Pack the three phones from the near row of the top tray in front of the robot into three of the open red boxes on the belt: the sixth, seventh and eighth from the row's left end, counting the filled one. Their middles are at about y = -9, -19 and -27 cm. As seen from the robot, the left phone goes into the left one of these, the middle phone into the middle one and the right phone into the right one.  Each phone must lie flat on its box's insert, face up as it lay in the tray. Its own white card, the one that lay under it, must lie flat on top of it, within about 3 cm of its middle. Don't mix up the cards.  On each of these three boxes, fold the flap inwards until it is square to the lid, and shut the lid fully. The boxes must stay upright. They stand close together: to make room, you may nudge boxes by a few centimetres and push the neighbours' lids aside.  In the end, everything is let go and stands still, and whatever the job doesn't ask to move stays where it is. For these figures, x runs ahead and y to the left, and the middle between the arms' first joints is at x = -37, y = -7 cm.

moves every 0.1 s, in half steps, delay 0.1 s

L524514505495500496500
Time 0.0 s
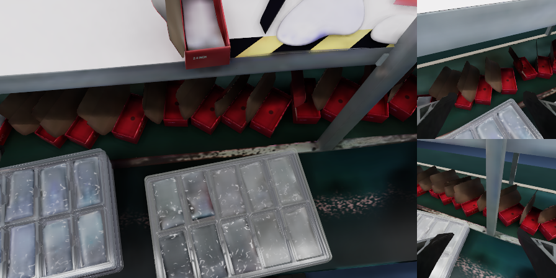C567 R604632296461559570588503547082e600634189 L401631305523559578596499473083e408616181

L545530509490500493500
L583548515483502487493
L605562519478502483493e480496528
L619564521476504483491e473490538
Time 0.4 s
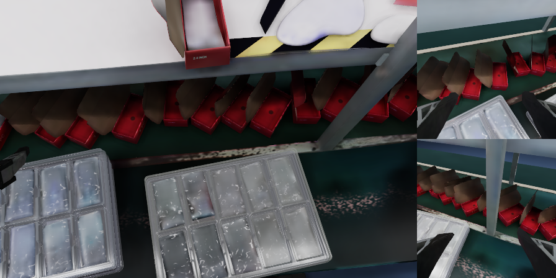C567 R604632296461559570588503547082e600634189 L412639307526564572596490475079e407617184

L616572516473504484494
L616568516475502485493
L616564516475502485495e463478564
L616560508477502487494
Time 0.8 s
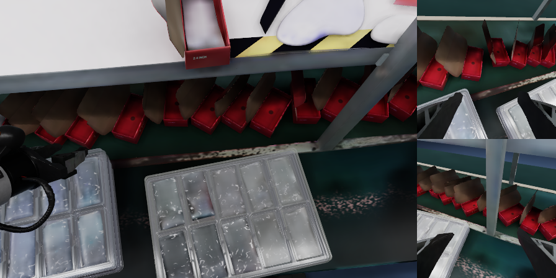C567 R604632296461559570588503547082e600634189 L436654310535573559594473479069e401615194

L611560498477500493495
L612556488478496498495e451408598
L607554481479496500500e476470593
L597554465477496508500
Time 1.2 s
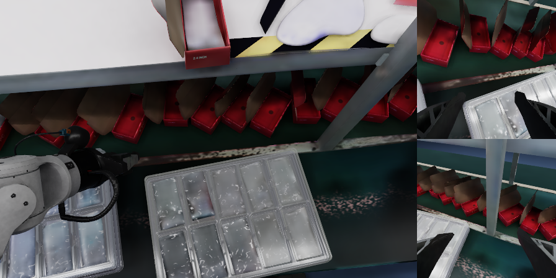C567 R604632296461559570588503547082e600634189 L458667309537580547593464488063e395609209

L618536473482492503500
L630528466485492502500
L627530457484490506500
L625530442483488510500
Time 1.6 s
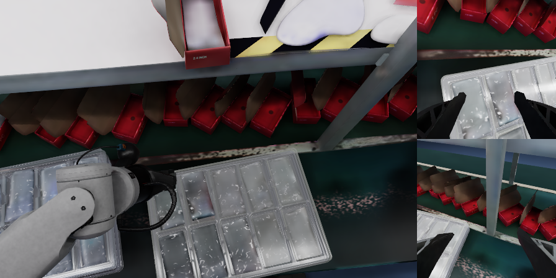C567 R604632296461559570588503547082e600634189 L477678301526589537596471502062e404627222

L627530434484488512500
L626530430482488514500e543468687
L613530432482490518500e550392755
L596534440486488529500e606350777
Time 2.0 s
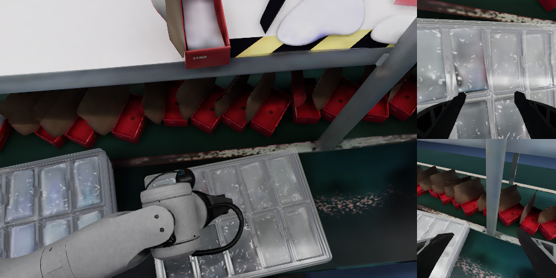C567 R604632296461559570588503547082e600634189 L502685286517595525596478516062e420636244

L600540435486486535500e671366740
L578548443492488535500e678412663
L564548456497496524500e648464579
L538544461497500510500
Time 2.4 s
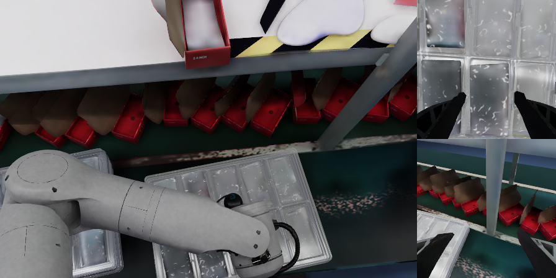C567 R604632296461559570588503547082e600634189 L519694272499599514596497528062e442620278

L515542469
L502528480
L501510490e509492507
Le508486508
